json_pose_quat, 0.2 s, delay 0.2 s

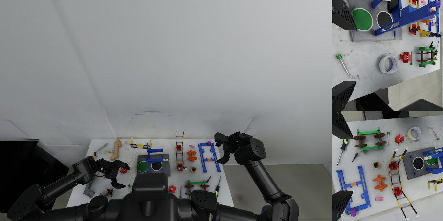R 307 -414 351, 5 27 -96, 98 -20 -1, 108. L 225 177 161, -8 -60 -79, -100 9 3, 108. Camera -91 -56 1232, 67 -3 -74, -2 -100 2
{"right": {"position": [0.307, -0.414, 0.351], "rotation": [0.091, -0.769, -0.624, -0.106], "gripper": 0.108}, "left": {"position": [0.225, 0.177, 0.161], "rotation": [0.249, 0.641, -0.696, 0.205], "gripper": 0.108}}

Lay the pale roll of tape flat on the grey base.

{"left": {"position": [0.207, 0.133, 0.132], "rotation": [0.273, 0.617, -0.706, 0.216]}}
